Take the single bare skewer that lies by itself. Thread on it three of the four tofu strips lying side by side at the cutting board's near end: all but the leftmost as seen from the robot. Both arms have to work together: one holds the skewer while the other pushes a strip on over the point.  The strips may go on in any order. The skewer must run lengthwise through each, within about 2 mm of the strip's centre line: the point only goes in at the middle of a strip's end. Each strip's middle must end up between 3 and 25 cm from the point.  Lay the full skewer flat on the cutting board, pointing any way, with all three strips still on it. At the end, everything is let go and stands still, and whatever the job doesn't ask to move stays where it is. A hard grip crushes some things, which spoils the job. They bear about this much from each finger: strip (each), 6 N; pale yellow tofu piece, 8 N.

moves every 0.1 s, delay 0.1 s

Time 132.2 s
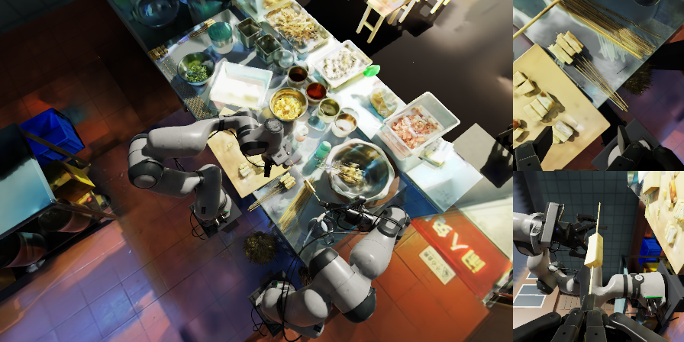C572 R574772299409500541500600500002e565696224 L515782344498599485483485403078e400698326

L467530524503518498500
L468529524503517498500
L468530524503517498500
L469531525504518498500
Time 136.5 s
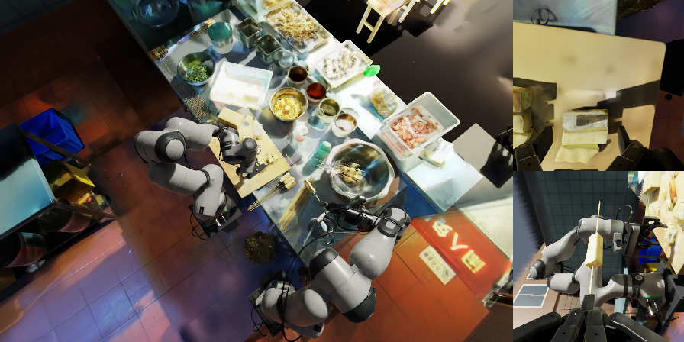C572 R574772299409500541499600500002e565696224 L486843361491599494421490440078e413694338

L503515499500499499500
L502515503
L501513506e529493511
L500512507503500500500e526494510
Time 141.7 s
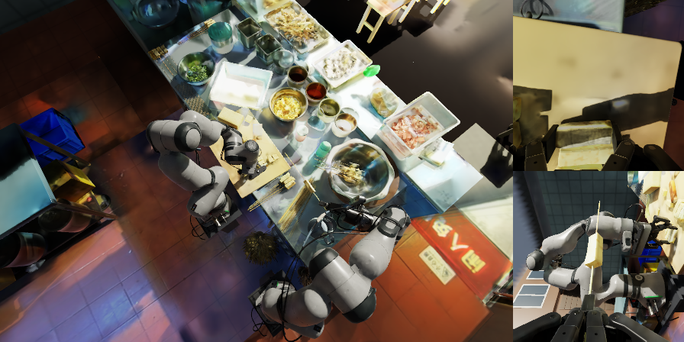C572 R574772299409500541499600500002e565696224 L487852361490599492422487439065e425693347

hold
L499485500
L499470500499499501500
L499459501
L500452502500492499500
L503449502500484497500e423525462
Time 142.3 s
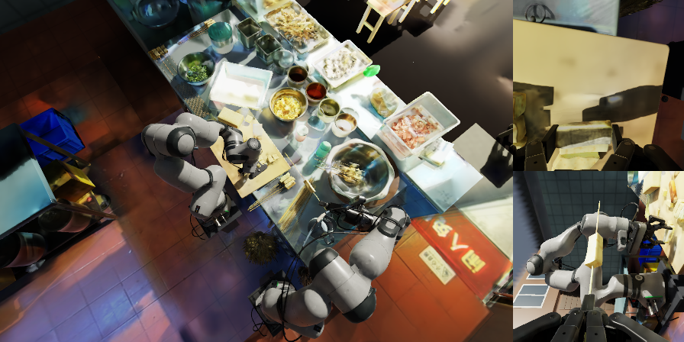C572 R574772299409500541499600500002e565696224 L486845361486599492423484438065e419693342

L504459501500485496500e435525472
L507458502501482496500
L509456505501478497500
L508463506502482498500
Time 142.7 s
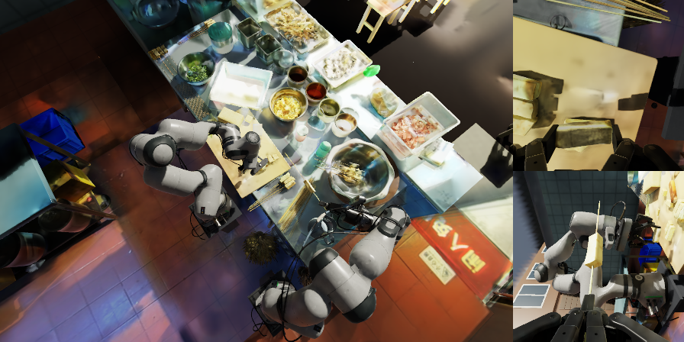C572 R574772299409500541499600500002e565696224 L488834361489599488433484428065e404698336

L510461511502480499500
L511460514502478500500
L508467514503481501500
L511465518503480501500
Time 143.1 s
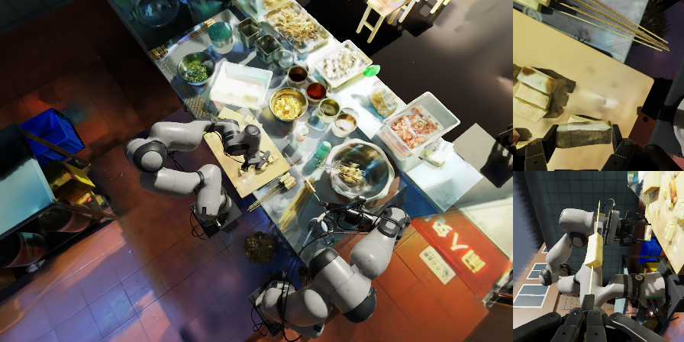C572 R574772299409500541499600500002e565696224 L492824362493599485447484417065e397702333

L514464520503478501500e500499496
L511471518503481501500
L515469521503480502500
L518467522502478502500
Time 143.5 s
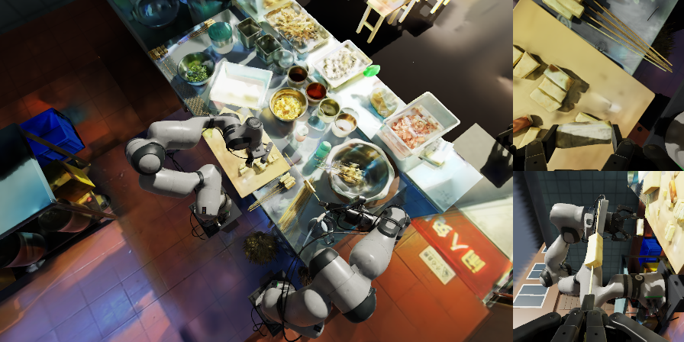C572 R574772299409500541499600500002e565696224 L496815366497599484463484409065e397702332

L515473519502482502500
L517471522503480503500
L519470524503478504500
L515476521503481504500
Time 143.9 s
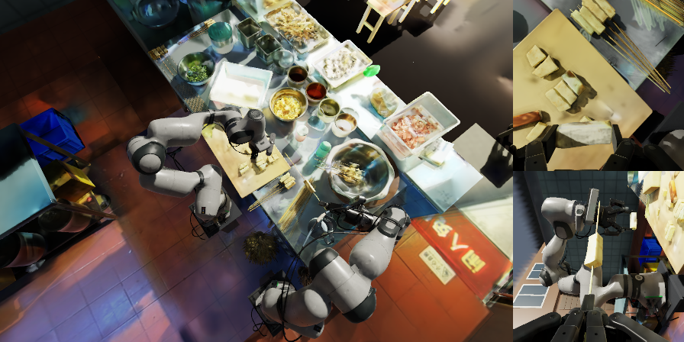C572 R574772299409500541499600500002e565696224 L502807370501598482480483404065e398701333

L517473524503480505500
L519471526503478505500
L515476523503481505500
L517473525503480505500
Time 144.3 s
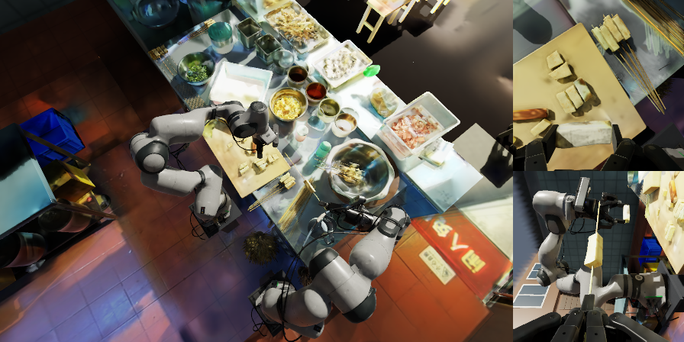C572 R574772299409500541499600500002e565696224 L508799374504598482498482402065e402699334

L519471525503478505500
L515476522503481505500
L519473522503480505500
L522471521503478505500
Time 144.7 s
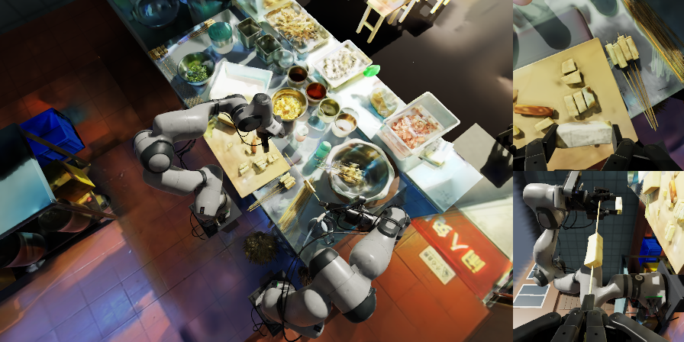C572 R574772299409500541499600500002e565696224 L514792379506598482516481403065e408695334

L518476517503481504500
L522475512503480504500
L523476507503480504500
L521478504503481504500
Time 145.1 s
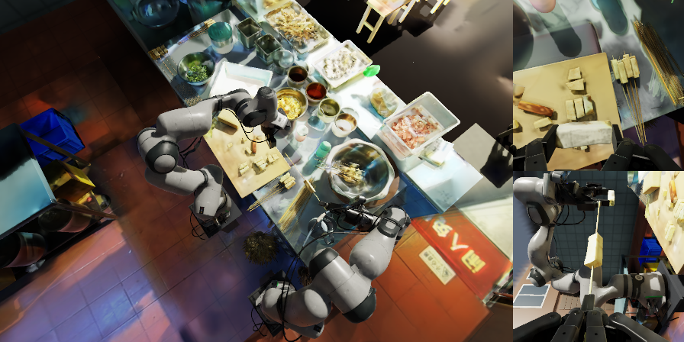C572 R574772299409500541499600500002e565696224 L520784381509598483534481408065e413693334

L519482500503486504500
L515487496503490504500
L512491495503493504500
L510493495503494504500
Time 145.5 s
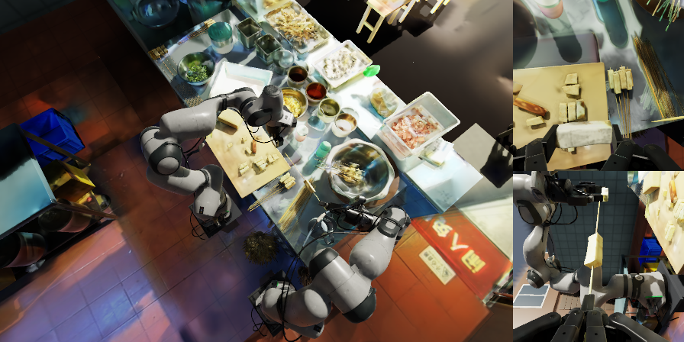C572 R574772299409500541499600500002e565696224 L526779379509598484544481412065e416691333

L508494497503495503500
L507494499502495503500
L506495499502496502500
L506495500502496502500
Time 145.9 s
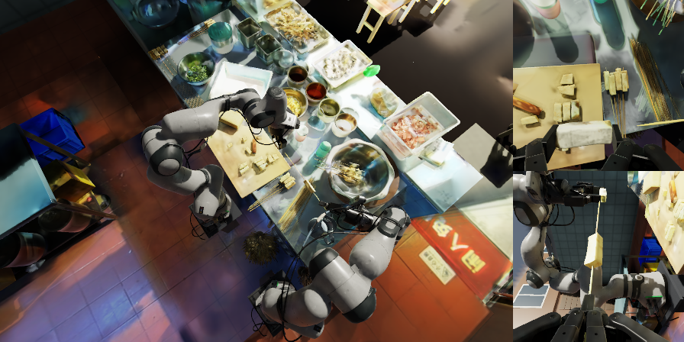C572 R574772299409500541499600500002e565696224 L529778376509598484546482413065e417690332

L506495499503496502500
L505496500503496503500
L503497502503496503500e510494492
L502498504503497503500
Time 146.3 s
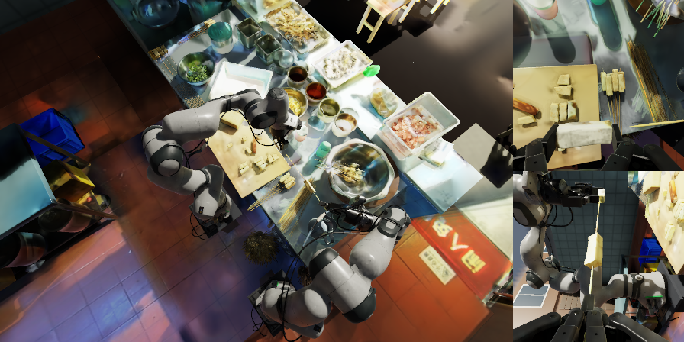C572 R574772299409500541499600500002e565696224 L531777374509598484547482414065e418690332

L501499506503497503500
L499499507503497503500
L499499507503497502500
L499500507503497502500
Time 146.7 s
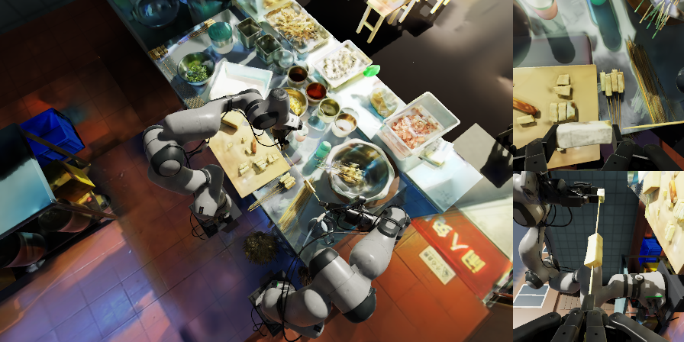C572 R574772299409500541499600500002e565696224 L531776374509598485548482414065e419689332

L499500505502498502500
L499501504
L499501502
hold
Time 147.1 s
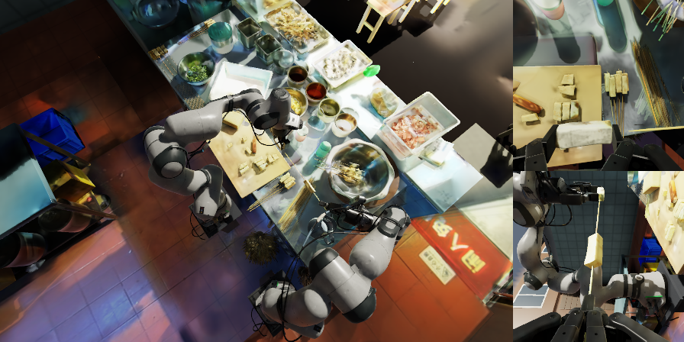C572 R574772299409500541499600500002e565696224 L531776376507599487550485415065e421689330

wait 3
L501498496500499499500
L502497493
L503497491
L503497490
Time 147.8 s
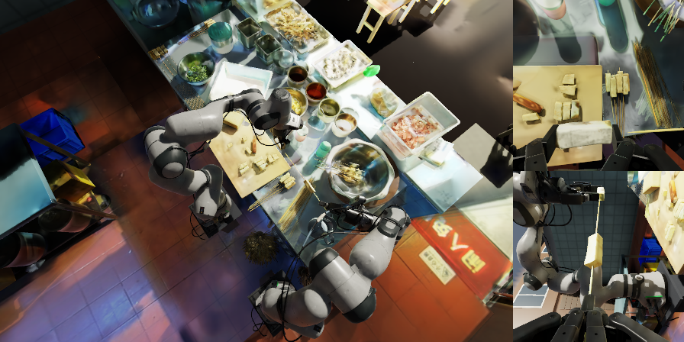C572 R574772299409500541499600500002e565696224 L531776375507599487551486415065e421688330

L503498490
L503499490
L503500489
L503501489
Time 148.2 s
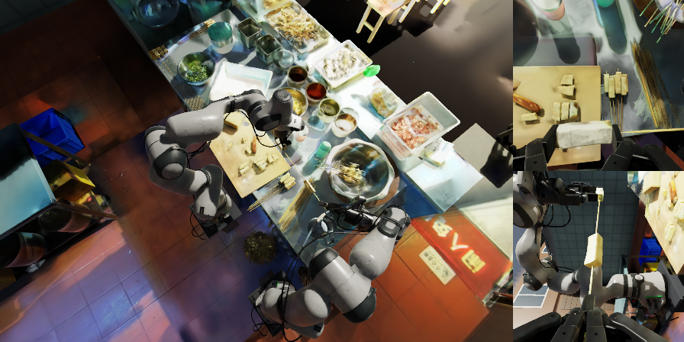C572 R574772299409500541499600500002e565696224 L532775374507599488551486415065e421688330

L503501488
L503502488
L504502486
L505502485
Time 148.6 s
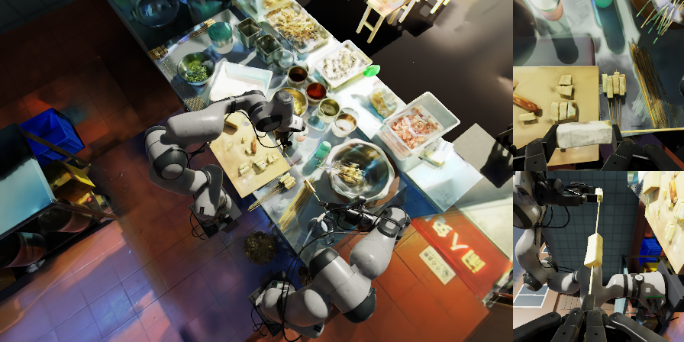C572 R574772299409500541499600500002e565696224 L533775373507599488551487415065e422688330

L507502484
L508502482
L509503480
L510503480
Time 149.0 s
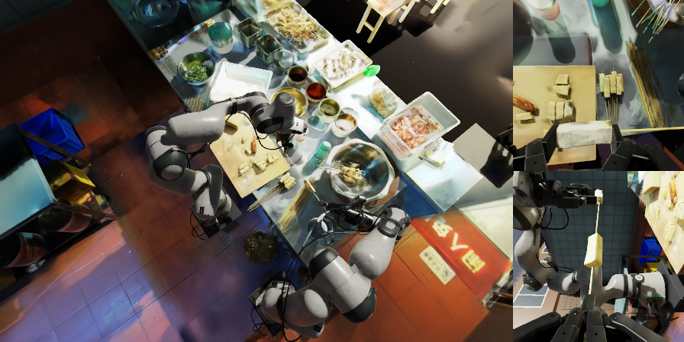C572 R574772299409500541499600500002e565696224 L535775370506599488551487415065e422688329

L510503481
L509503483
L509503485
L509503486
